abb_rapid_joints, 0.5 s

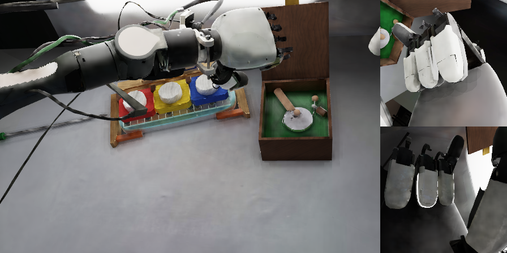R joints -8 -60 109 31 -37 -46, 557 -281 198, 4 95 -31, -88 18 43, 41, tips 38 108 70, 42 40 77, 22 76 5, 36 77 -8, 48 76 -26. L joints 13 -97 91 113 -10 -16, 551 -79 133, -5 -25 -97, 49 -85 20, 23, tips 37 -92 64, 37 -41 66, 23 -70 6, 37 -68 -8, 51 -65 -21. Camera 6 -211 719, 56 29 -77, 20 -96 -22
T_ROB_R: MoveAbsJ [-7.9,-59.7,109.5,31.2,-36.8,-46.4], vmax, fine, tool0;
T_ROB_R: g_MoveTo 41.4;
T_ROB_R: Set_thumb [38.1,107.8,70.4];
T_ROB_R: Set_index [42.4,40.5,76.9];
T_ROB_R: Set_middle [22.4,76.3,5.4];
T_ROB_R: Set_ring [35.6,77.0,-7.9];
T_ROB_R: Set_little [47.8,75.8,-25.9];
T_ROB_L: MoveAbsJ [12.5,-97.0,91.2,112.9,-10.3,-15.6], vmax, fine, tool0;
T_ROB_L: g_MoveTo 23.3;
T_ROB_L: Set_thumb [36.7,-91.5,64.5];
T_ROB_L: Set_index [36.9,-40.7,66.4];
T_ROB_L: Set_middle [23.1,-69.9,5.6];
T_ROB_L: Set_ring [37.3,-68.1,-8.4];
T_ROB_L: Set_little [50.8,-65.4,-21.1];

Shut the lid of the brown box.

T_ROB_R: MoveAbsJ [-11.2,-61.4,112.6,33.7,-38.5,-34.6], vmax, fine, tool0;
T_ROB_R: g_MoveTo 49.3;
T_ROB_R: Set_thumb [38.1,107.4,70.4];
T_ROB_R: Set_index [42.4,40.9,76.8];
T_ROB_R: Set_little [47.9,75.8,-25.9];
T_ROB_L: MoveAbsJ [15.9,-83.0,75.7,109.7,0.2,-4.2], vmax, fine, tool0;
T_ROB_L: g_MoveTo 30.1;
T_ROB_L: Set_thumb [36.7,-90.9,64.3];
T_ROB_L: Set_index [36.9,-41.1,66.2];
